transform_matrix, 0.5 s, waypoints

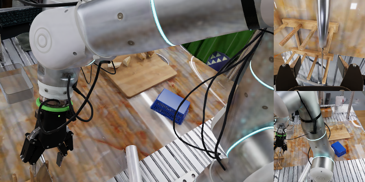R 306 356 114, -36 25 -90, -2 -97 -26, 70. Camera -22 478 804, 47 -54 -70, -55 -80 24
matrix: 0.933 -0.020 -0.360 0.306 0.076 -0.966 0.248 0.356 -0.353 -0.259 -0.899 0.114; gripper: 0.070

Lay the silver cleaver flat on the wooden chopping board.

matrix: 0.930 -0.008 -0.367 0.288 0.083 -0.969 0.232 0.361 -0.357 -0.247 -0.901 0.080; gripper: 0.010
